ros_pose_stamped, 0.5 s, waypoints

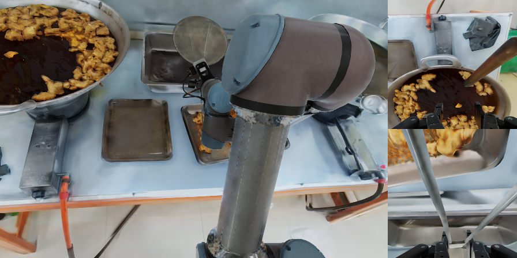R 665 -229 154, 80 -5 -59, 7 100 0, 27. L 379 357 505, 47 1 -88, 2 100 2, 47. Camera -9 6 829, 55 -21 -81, -12 -98 17
right_pose: {position: {x: 0.6653, y: -0.2290, z: 0.1538}, orientation: {x: 0.029, y: 0.892, z: -0.016, w: 0.451}}
right_gripper: {position: 0.0265}
left_pose: {position: {x: 0.3786, y: 0.3565, z: 0.5045}, orientation: {x: 0.014, y: 0.970, z: 0.008, w: 0.244}}
left_gripper: {position: 0.0472}

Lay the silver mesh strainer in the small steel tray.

right_pose: {position: {x: 0.6465, y: -0.2153, z: 0.1543}, orientation: {x: 0.031, y: 0.890, z: -0.012, w: 0.455}}
right_gripper: {position: 0.0004}
left_pose: {position: {x: 0.3918, y: 0.3207, z: 0.4857}, orientation: {x: 0.041, y: 0.968, z: -0.002, w: 0.247}}
left_gripper: {position: 0.0385}
